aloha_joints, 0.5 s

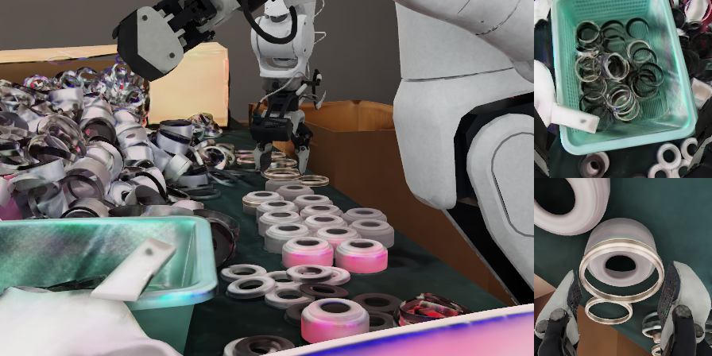R joints -42 -26 -3 -120 -44 9 64, 196 -238 46, 0 0 -100, 87 -50 0, 69. L joints 87 -76 -113 -116 58 -24 -64, 461 357 282, 80 -20 -57, -23 -97 2, 120. Camera 472 1114 317, -18 -96 -20, -98 18 0
[1.518, -1.327, -1.967, -2.031, 1.009, -0.426, -1.120, 1.00, -0.734, -0.451, -0.052, -2.088, -0.768, 0.161, 1.122, 0.58]

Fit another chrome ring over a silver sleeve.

[1.518, -1.327, -1.967, -2.031, 1.009, -0.426, -1.120, 1.00, -0.750, -0.466, -0.057, -2.063, -0.780, 0.164, 1.105, 0.46]
